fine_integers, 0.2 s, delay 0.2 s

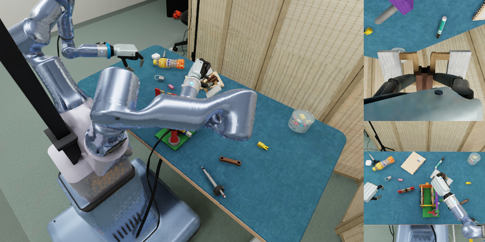R 466 -120 259, 71 -35 -61, 53 84 13, 26, tips -6 72 133, -4 121 140, -12 86 85, -30 85 81, -49 91 78. L 383 277 186, 16 -33 -93, 92 -30 26, 34, tips -8 66 135, -6 124 142, 5 86 86, 23 87 81, 41 93 79. Camera -130 -521 780, 49 47 -73, 68 -73 0
46560,-11996,25910,6918,21230,-1584,2571,-587,7233,13302,-417,12129,14003,-1211,8596,8509,-3006,8548,8061,-4916,9100,7792,38293,27654,18623,22779,15833,-839,3450,-808,6636,13497,-624,12385,14233,472,8598,8564,2260,8701,8102,4117,9344,7852

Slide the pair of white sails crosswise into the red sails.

45712,-5540,26514,4307,21041,-1422,0,-583,7214,13307,-417,12125,14002,-1215,8595,8523,-3007,8548,8063,-4916,9100,7794,38199,27769,18592,22798,15865,-850,3865,-808,6667,13491,-623,12358,14226,472,8598,8564,2261,8701,8107,4117,9344,7853
